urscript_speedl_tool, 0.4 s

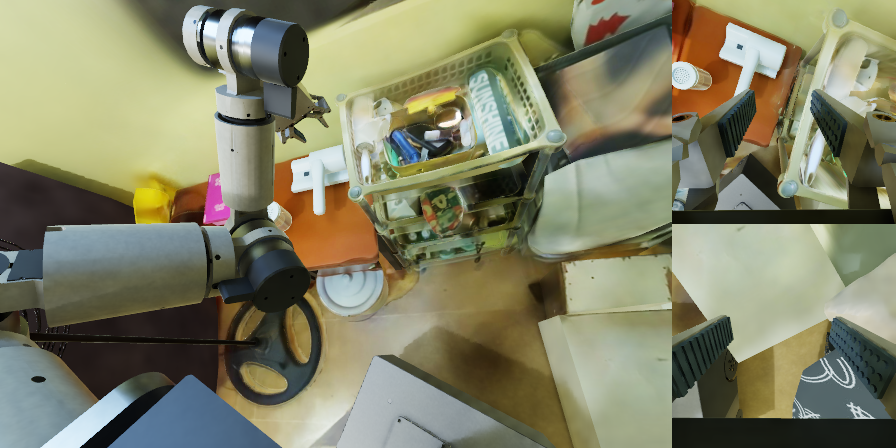R 423 824 -224, 13 98 18, 89 -3 -46, 76. L -229 480 412, -4 95 32, 92 -8 38, 46. Base. Head 34 74. Camera 636, -32 87 37, 94 35 0

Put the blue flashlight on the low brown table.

speedl(in_tool([0.000, 0.000, 0.000, 0.00, 0.00, 0.00]), a=5) # right
rq_move(0) # right
speedl(in_tool([-0.043, 0.094, 0.010, -0.06, 0.00, 0.01]), a=5) # left
rq_move(101) # left
set_base([0.000, 0.000, 0.002])
set_head([0.00, 0.00])
